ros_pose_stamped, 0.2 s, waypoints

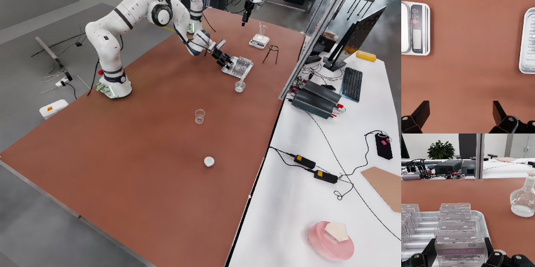R 540 95 50, 92 -5 -40, -5 -100 2, 67. L 484 467 211, 0 -1 -100, 2 -100 1, 89. Camera 860 -1152 860, -22 55 -81, 89 46 7
right_pose: {position: {x: 0.5402, y: 0.0953, z: 0.0501}, orientation: {x: 0.835, y: -0.016, z: 0.549, w: 0.022}}
right_gripper: {position: 0.0669}
left_pose: {position: {x: 0.4841, y: 0.4672, z: 0.2108}, orientation: {x: 1.000, y: 0.010, z: -0.001, w: 0.003}}
left_gripper: {position: 0.0893}

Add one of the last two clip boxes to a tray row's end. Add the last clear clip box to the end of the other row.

right_pose: {position: {x: 0.5525, y: 0.1088, z: 0.0416}, orientation: {x: 0.828, y: -0.009, z: 0.561, w: 0.008}}
right_gripper: {position: 0.0277}
left_pose: {position: {x: 0.4843, y: 0.4672, z: 0.2113}, orientation: {x: 1.000, y: 0.010, z: -0.001, w: 0.003}}
